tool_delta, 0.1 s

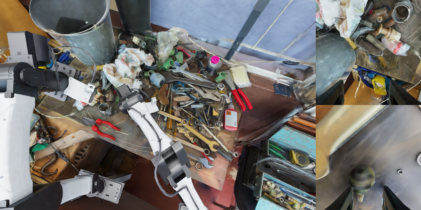R -93 734 226, 2 100 8, 47 6 -88, 35. L -291 457 268, -4 88 48, -39 43 -82, 52. Camera 753, -1 93 37, 100 1 0

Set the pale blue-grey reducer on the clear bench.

R502497504501500499465 L500500500500500500501
